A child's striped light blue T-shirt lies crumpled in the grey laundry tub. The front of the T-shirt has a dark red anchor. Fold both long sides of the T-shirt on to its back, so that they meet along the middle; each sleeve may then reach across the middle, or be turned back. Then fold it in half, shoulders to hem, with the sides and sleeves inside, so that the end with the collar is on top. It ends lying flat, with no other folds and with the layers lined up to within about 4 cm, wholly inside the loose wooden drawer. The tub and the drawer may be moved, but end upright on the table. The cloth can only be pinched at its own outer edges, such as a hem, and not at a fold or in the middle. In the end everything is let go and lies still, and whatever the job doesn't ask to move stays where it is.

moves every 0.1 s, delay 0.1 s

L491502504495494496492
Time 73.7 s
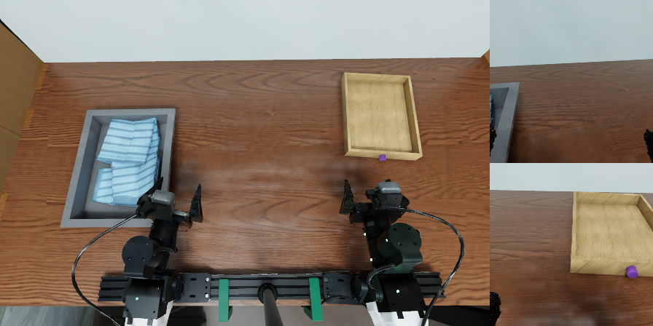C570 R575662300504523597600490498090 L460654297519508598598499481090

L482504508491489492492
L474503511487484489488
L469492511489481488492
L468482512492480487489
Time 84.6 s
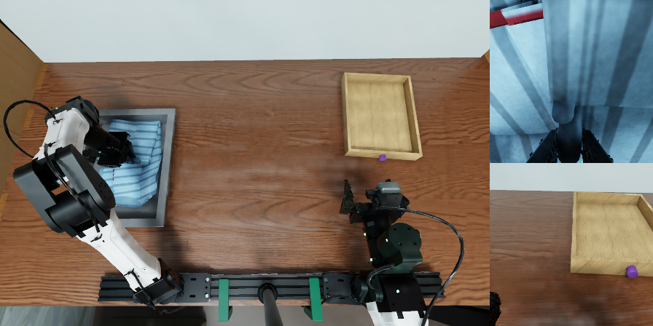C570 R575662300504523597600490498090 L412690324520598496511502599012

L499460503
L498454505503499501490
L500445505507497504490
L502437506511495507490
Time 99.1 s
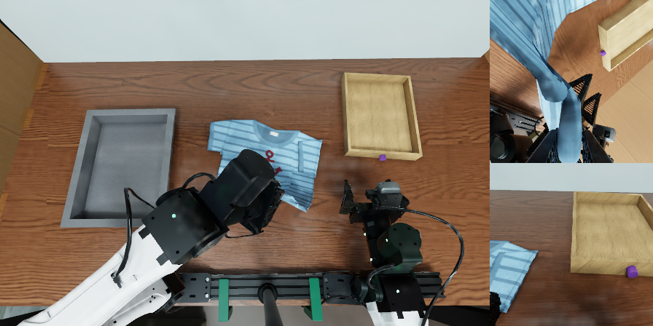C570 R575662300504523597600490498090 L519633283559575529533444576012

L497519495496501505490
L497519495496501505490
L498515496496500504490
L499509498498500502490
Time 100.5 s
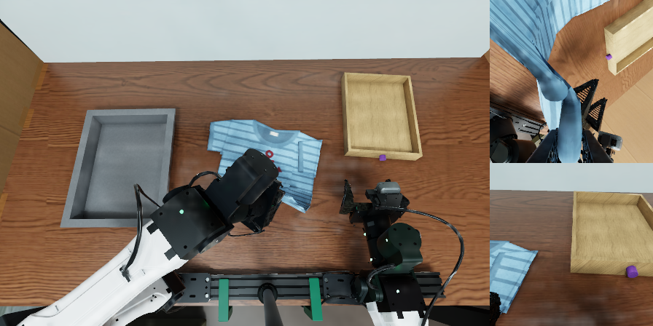C570 R575662300504523597600490498090 L520633286559575530533444576012

L511436549525499490490
L510438550526499492490
L509439550527499494490
L507439550528499496490
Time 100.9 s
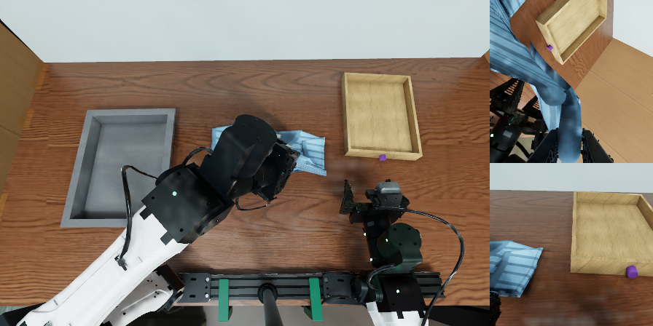C570 R575662300504523597600490498090 L526615300568558545524424560012

L504440550529498497490
L503441549530498498490
L501444548530497500490
L500445547530497502490
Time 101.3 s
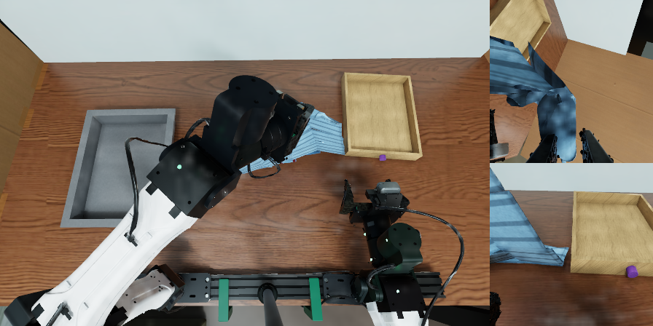C570 R575662300504523597600490498090 L530599315571539559519409538012

L498447545531496503490
L497448544531496504490
L496451541531495505490
L495453541530494506490
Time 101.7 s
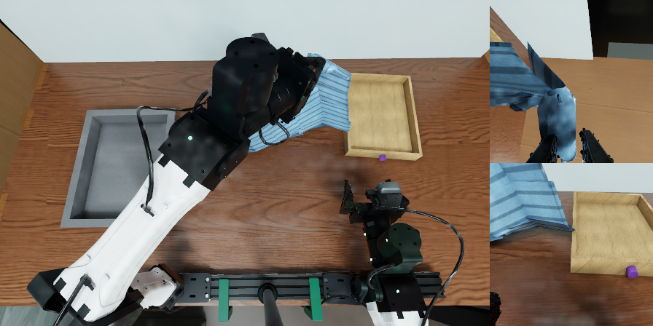C570 R575662300504523597600490498090 L532587329570521568519402511012

L493457538530493507490
L492458537530493508490
L491460535530492509490
L491461533530492510490
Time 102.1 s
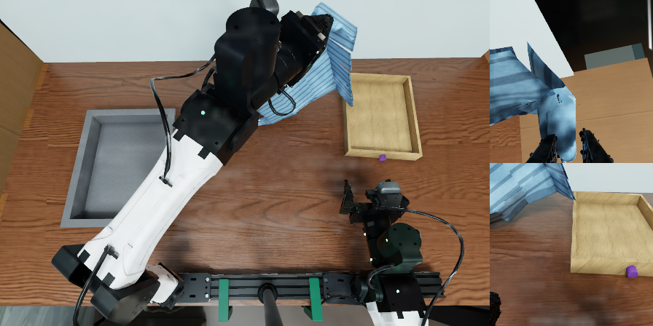C570 R575662300504523597600490498090 L534577340567505574524404485012

L491464531529491511490
L490466530529490512490
L489468528529489512490
L488470527528489513490
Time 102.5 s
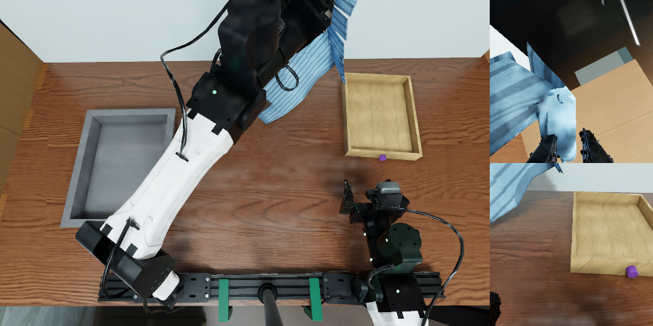C570 R575662300504523597600490498090 L535571350564491576533414462012

L488472524527488514490
L488473523527487514490
L488474521527487514490
L487476520527486515490
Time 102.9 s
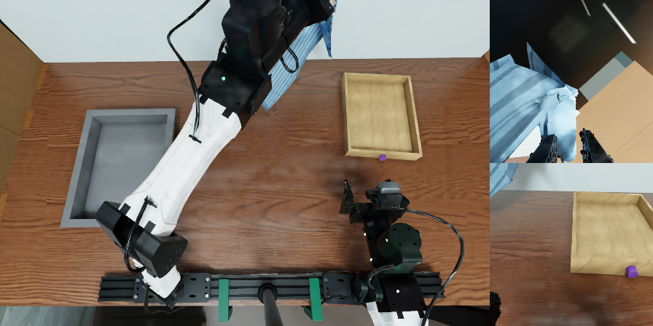C570 R575662300504523597600490498090 L535567358560480577546430445012

L487478519526486516490
L487479518526485516490
L487480516525485516490
L487481515525484516490
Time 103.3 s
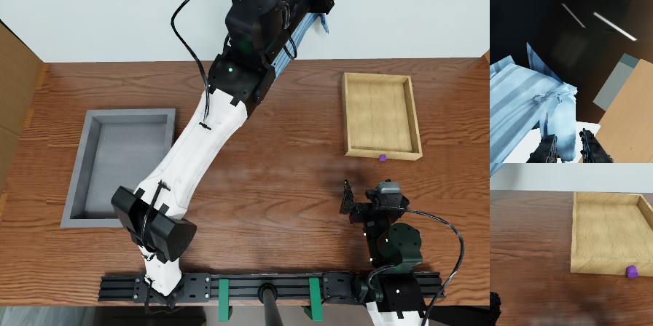C570 R575662300504523597600490498090 L535565363557470577561452437012

L487482513524484517490
L487483513524484517490
L487484512524483518490
L487484511523483518490
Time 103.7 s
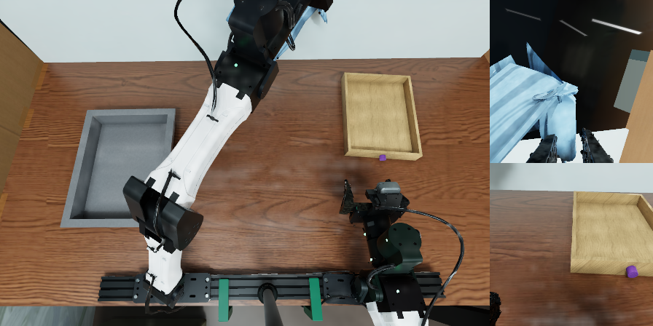C570 R575662300504523597600490498090 L534564367554464576573476436012

L487485510523482518490
L487485509523482518490
L487486509522482518490
L487487508521481518490
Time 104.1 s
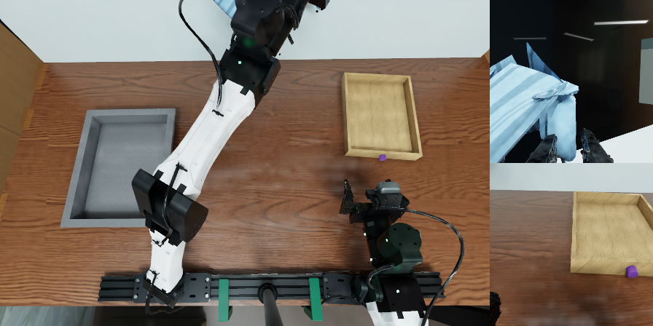C570 R575662300504523597600490498090 L534564370552458574582502443012

L487486507521481518490
L487486507521481519490
L487486506521481519490
L486487506521481519490
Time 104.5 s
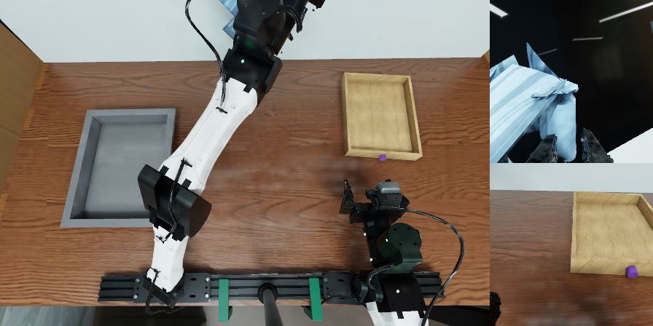C570 R575662300504523597600490498090 L534564372551455574586527457012

L487488506521481519490
L487488506520480519490
L488488505520480519490
L488487504520480519490
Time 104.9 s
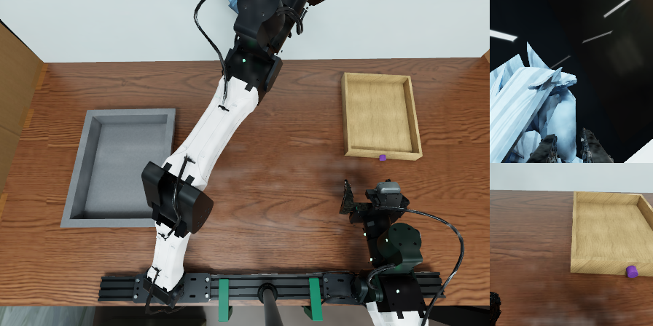C570 R575662300504523597600490498090 L534564373550453573583549475012

L487487504519481519490
L487487504519481519490
L487487503519481519490
L488488503519481519490
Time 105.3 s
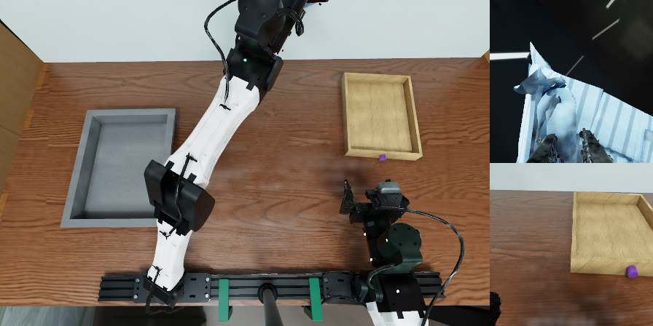C570 R575662300504523597600490498090 L533564374549452572573568495012

L488488503519481519490
L489488503518481519490
L488488503518480519490
L488487502518480519490
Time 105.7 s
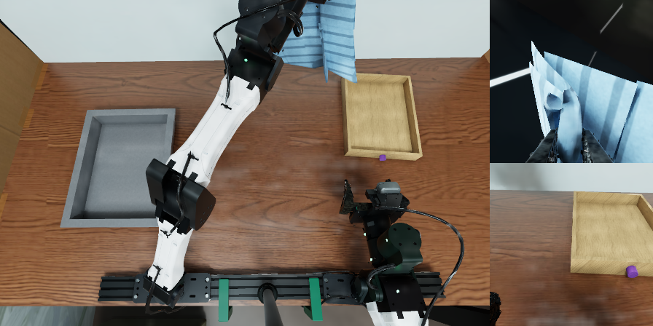C570 R575662300504523597600490498090 L533564375549451572557580516012

L488487502518480519490
L488487502518481519490
L488488502518481519490
L488488502518481519490
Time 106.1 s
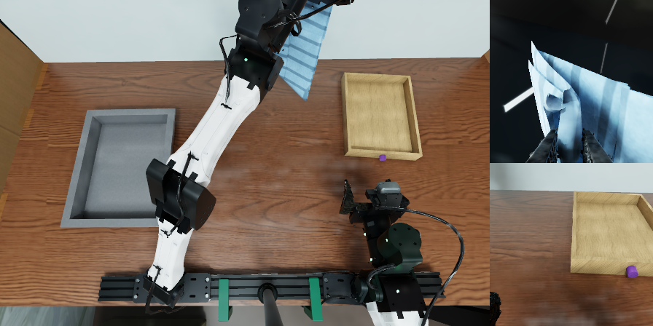C570 R575662300504523597600490498090 L533563375549450572536586535012

L488488502518481519490
L488489502517480519490
L489489502517480519490
L489489503517480519490
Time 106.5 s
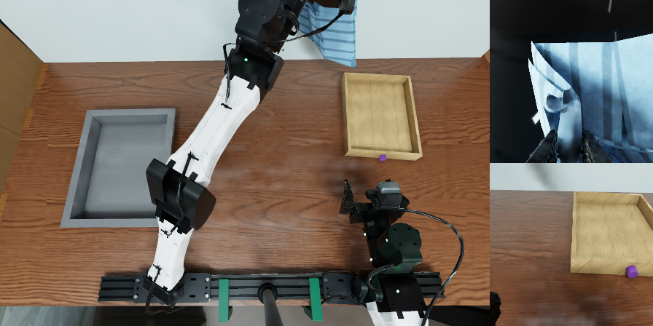C570 R575662300504523597600490498090 L533563375549450572512585551012

L489489502513485513490
L489489502510490507490
L489489502506493502490
L489489502505495500490
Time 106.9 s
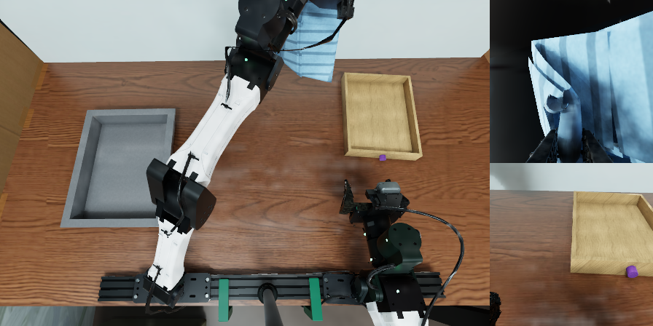C570 R575662300504523597600490498090 L533563375549450572494580560012

L489489502504496499490
L489489502504496498490
L490491502503496498490
L492494502501497499490
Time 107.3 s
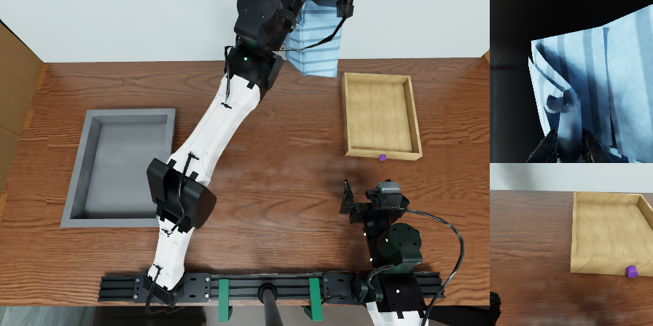C570 R575662300504523597600490498090 L532561375548448571493578562012

L495497502
L498499501
hold
L501502501
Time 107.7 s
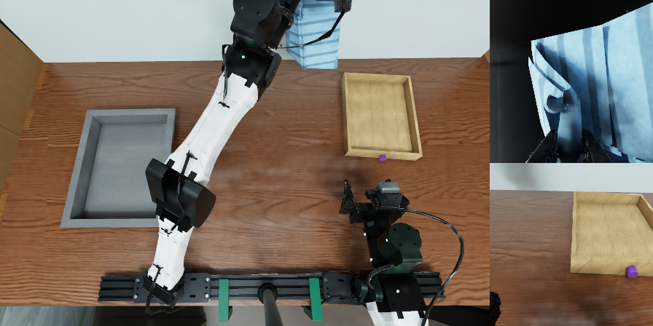C570 R575662300504523597600490498090 L530559375545447571492577563012

L501502501
L501502501
hold
hold
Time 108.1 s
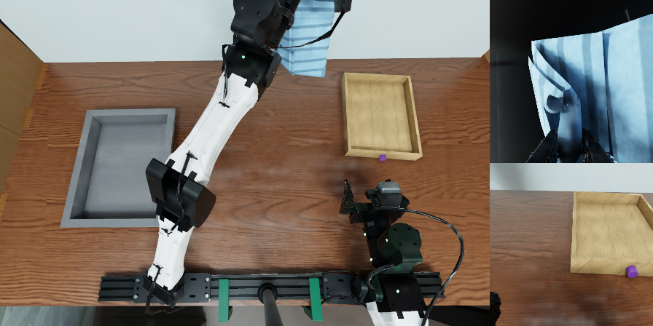C570 R575662300504523597600490498090 L530560375545447572492578563012

hold
hold
hold
hold
